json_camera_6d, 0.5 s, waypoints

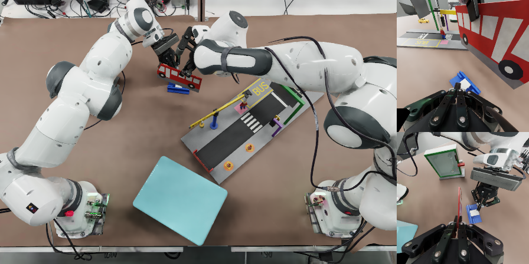R -63 -246 981, -52 26 81, 30 -83 46, 4. L -103 -284 1137, 49 73 47, -74 64 -23, 0. Camera 1045, -1 -34 -94
{"right": {"position": [-0.063, -0.246, 0.981], "rotation": [-0.797, -0.486, -0.357, 0.300, -0.833, 0.464], "gripper": 0.004}, "left": {"position": [-0.103, -0.284, 1.137], "rotation": [0.468, 0.237, -0.851, -0.736, 0.637, -0.228], "gripper": 0.000}}

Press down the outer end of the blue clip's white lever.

{"right": {"position": [-0.079, -0.258, 1.040], "rotation": [-0.878, -0.318, -0.357, 0.179, -0.911, 0.371], "gripper": 0.000}, "left": {"position": [-0.100, -0.282, 1.136], "rotation": [0.467, 0.231, -0.854, -0.736, 0.637, -0.230], "gripper": 0.000}}
